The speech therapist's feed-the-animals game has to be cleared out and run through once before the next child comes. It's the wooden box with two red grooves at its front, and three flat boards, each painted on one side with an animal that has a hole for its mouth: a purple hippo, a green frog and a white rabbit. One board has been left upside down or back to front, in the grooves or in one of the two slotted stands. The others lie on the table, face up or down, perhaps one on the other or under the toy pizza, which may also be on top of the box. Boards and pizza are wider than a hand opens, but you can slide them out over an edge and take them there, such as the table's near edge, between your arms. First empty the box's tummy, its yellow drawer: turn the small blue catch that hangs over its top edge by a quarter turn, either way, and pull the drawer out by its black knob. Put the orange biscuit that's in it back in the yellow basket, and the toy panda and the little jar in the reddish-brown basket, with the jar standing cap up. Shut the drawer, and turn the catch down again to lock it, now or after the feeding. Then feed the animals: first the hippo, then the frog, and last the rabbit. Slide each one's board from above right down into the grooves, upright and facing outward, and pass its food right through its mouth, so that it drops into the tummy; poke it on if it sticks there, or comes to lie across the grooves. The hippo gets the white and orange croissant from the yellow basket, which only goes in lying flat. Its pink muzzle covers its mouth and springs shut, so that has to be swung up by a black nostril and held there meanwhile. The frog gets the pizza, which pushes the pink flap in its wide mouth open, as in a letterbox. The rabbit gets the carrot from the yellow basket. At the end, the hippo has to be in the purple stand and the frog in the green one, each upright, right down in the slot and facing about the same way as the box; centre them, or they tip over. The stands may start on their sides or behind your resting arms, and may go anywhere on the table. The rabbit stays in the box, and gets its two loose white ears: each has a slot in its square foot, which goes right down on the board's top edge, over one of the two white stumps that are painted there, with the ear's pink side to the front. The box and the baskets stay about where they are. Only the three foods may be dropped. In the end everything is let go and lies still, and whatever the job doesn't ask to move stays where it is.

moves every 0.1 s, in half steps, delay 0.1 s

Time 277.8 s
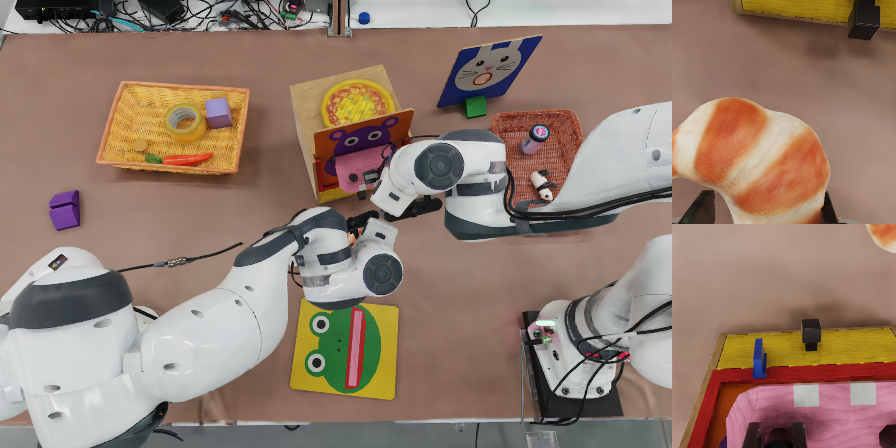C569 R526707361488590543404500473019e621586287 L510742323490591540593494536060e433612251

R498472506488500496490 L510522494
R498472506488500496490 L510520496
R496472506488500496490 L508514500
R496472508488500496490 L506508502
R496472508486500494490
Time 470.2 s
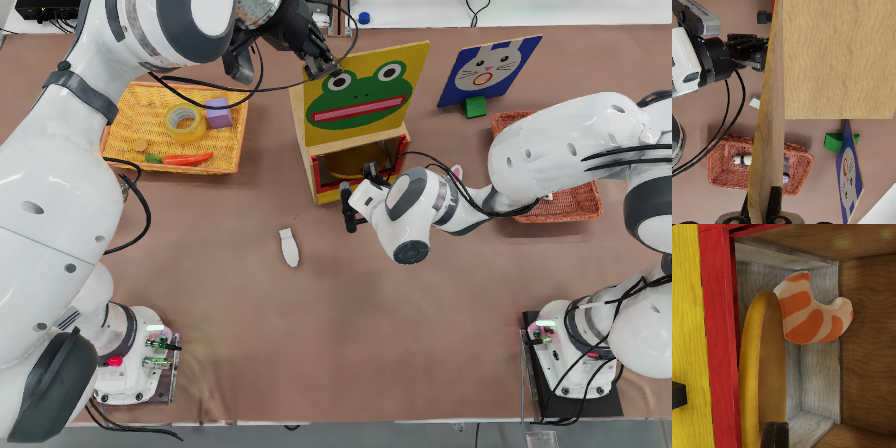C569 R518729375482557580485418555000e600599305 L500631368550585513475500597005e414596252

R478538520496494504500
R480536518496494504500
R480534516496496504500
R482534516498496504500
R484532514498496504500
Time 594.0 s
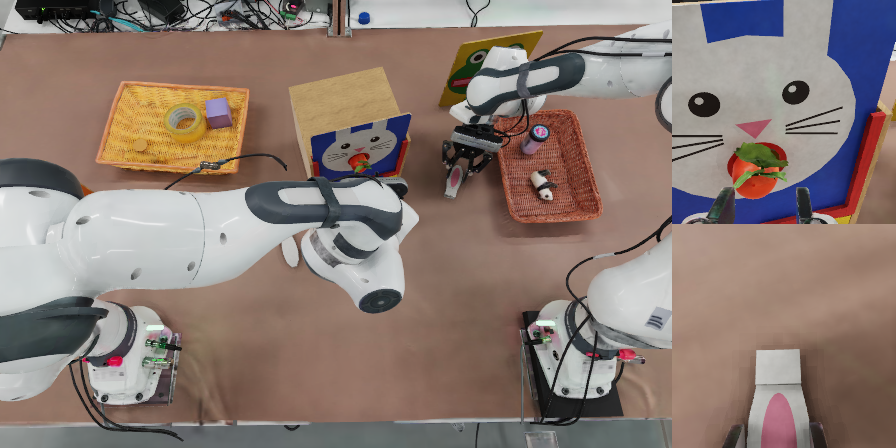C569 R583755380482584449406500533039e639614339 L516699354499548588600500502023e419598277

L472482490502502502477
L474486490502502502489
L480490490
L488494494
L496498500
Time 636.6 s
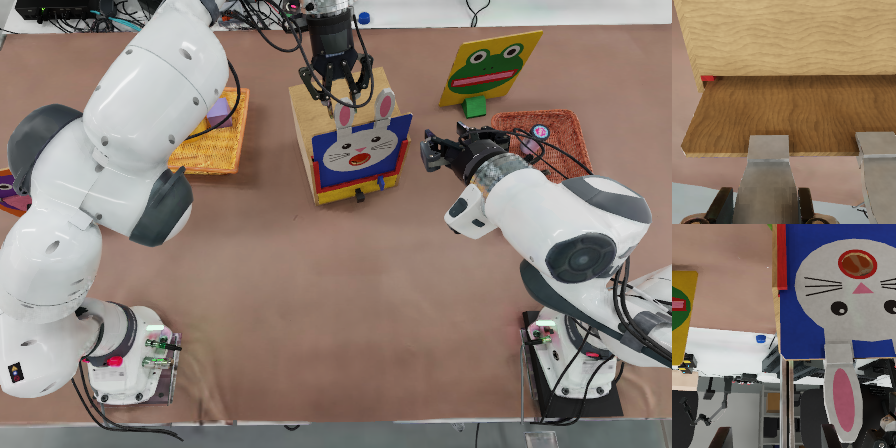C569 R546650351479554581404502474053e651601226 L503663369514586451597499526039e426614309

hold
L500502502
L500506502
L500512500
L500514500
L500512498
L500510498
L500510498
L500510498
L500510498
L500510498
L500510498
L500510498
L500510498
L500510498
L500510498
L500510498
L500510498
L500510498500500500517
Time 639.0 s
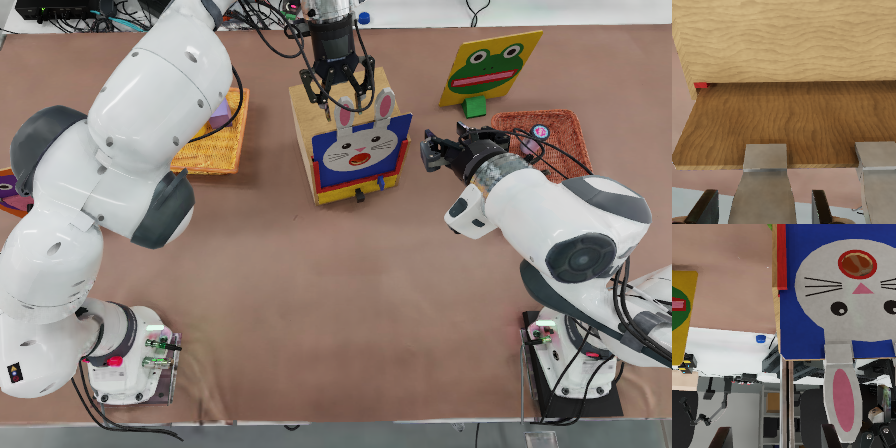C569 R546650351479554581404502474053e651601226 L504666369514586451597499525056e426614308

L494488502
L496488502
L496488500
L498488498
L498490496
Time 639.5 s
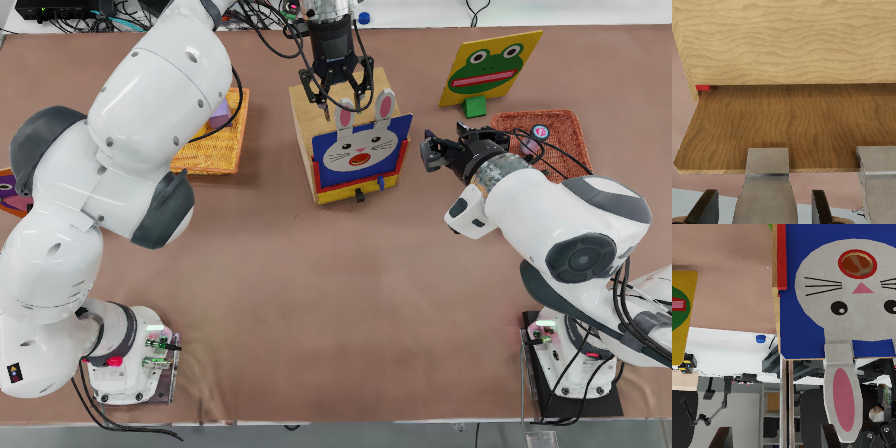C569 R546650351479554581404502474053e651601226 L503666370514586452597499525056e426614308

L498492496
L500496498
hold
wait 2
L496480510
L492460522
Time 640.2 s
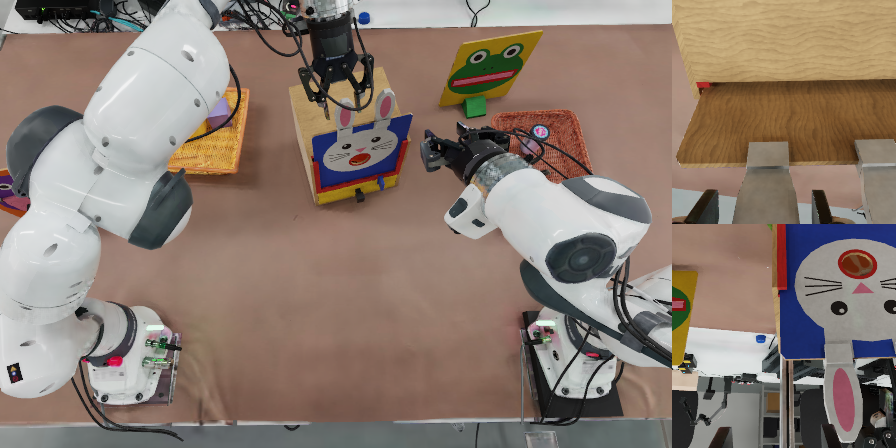C569 R546650351479554581404502474053e651601226 L503665369514587452597498525056e426613308

L490440536512500504500
L491430550524498508500
L479430552538498512500
L465432546546498517500
L446446525538498514500
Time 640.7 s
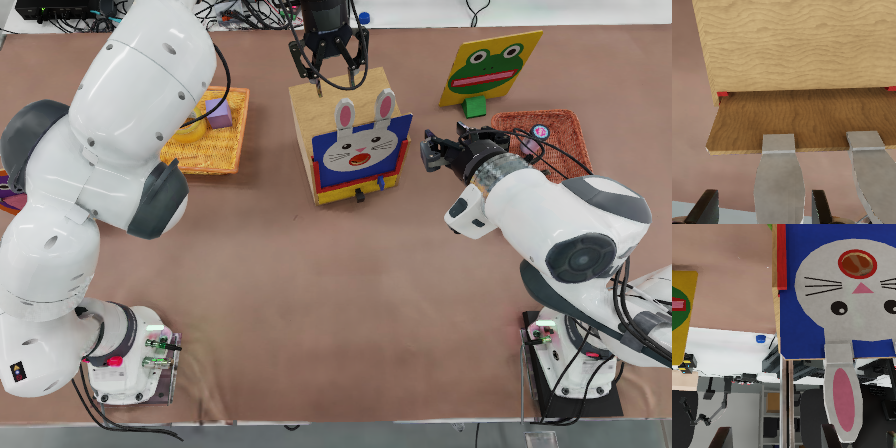C569 R546650351479554581404502474053e651601226 L499653376511592463597498524056e424612310

L438456507528498508500
L434472495516500500500
L450492491506500496500
L456502487502500494500
L464508488
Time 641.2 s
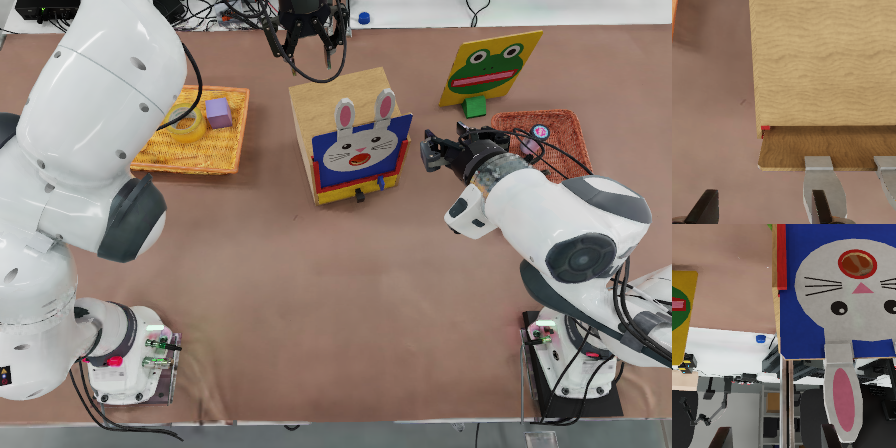C569 R546650351479554581404502474053e651601226 L487644379503598480597502525056e421604300

L468506488502500496500
L474504488e456460467
L478502490502502494500e458464473
L484500490502502494500
L488500488500502492500
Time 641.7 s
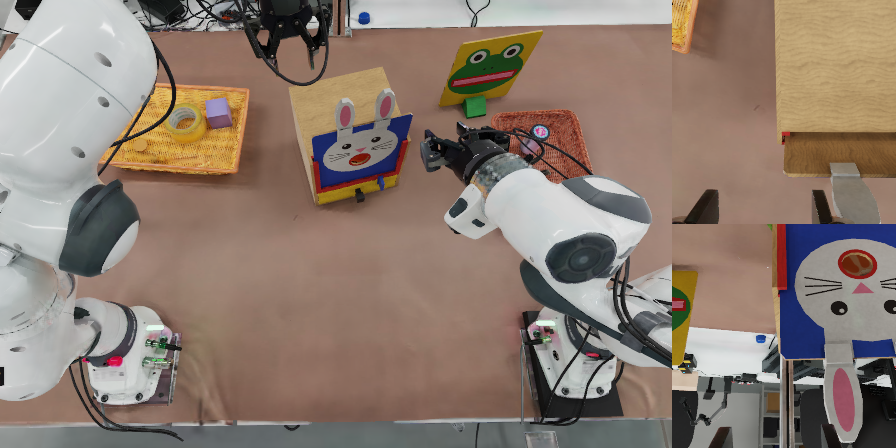C569 R546650351479554581404502474053e651601226 L480643378502598482597502525056e416599295

L490502488502502494500
L490502490502502494500
L494502492
L498502494
L502504496
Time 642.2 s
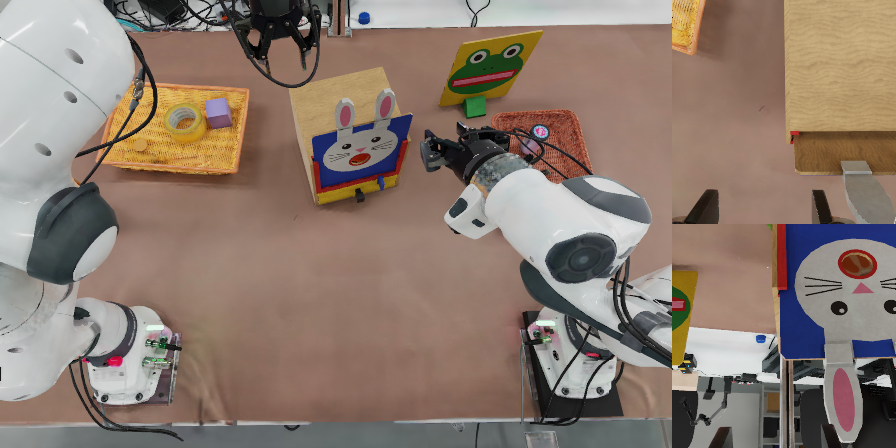C569 R546650351479554581404502474053e651601226 L477642377503598483597502525056e412596292

L504506498
L506504496
L504502496
hold
hold
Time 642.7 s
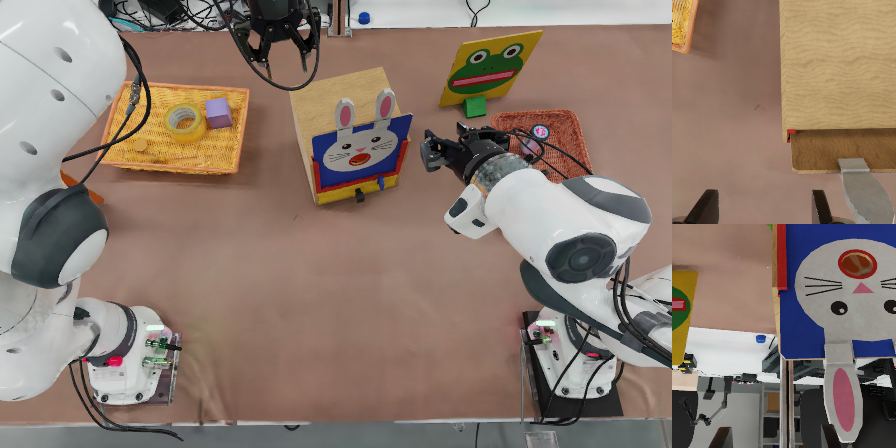C569 R546650351479554581404502474053e651601226 L478643376505598483597499524056e410595291

hold
hold
hold
hold
hold
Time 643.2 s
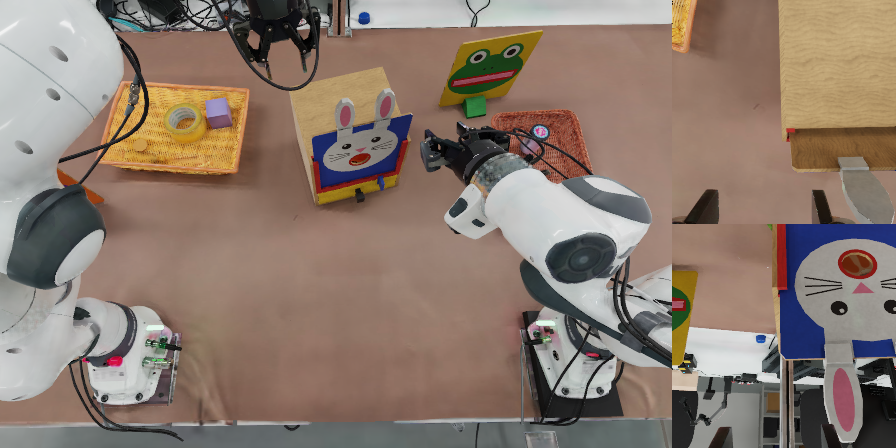C569 R546650351479554581404502474053e651601226 L478643376505598483597499524056e410594291

hold
hold
hold
hold
hold
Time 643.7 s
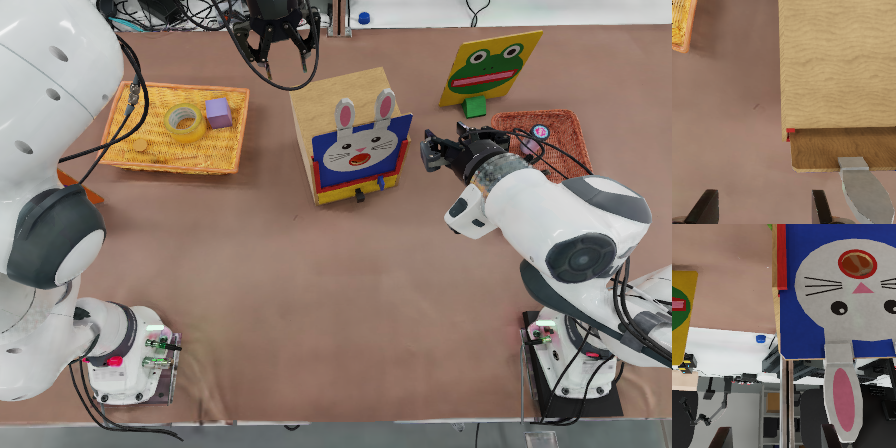C569 R546650351479554581404502474053e651601226 L478643376505598483597499524056e410594291

hold
hold
hold
hold
hold
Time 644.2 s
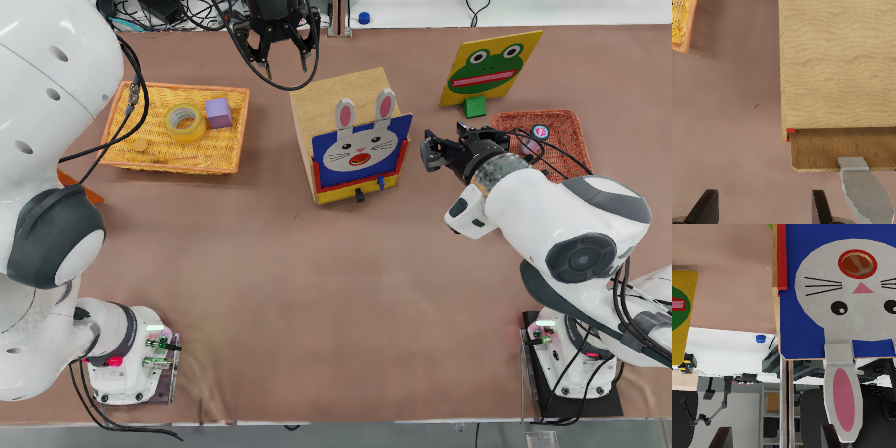C569 R546650351479554581404502474053e651601226 L478643376505598483597499524056e410594291

done
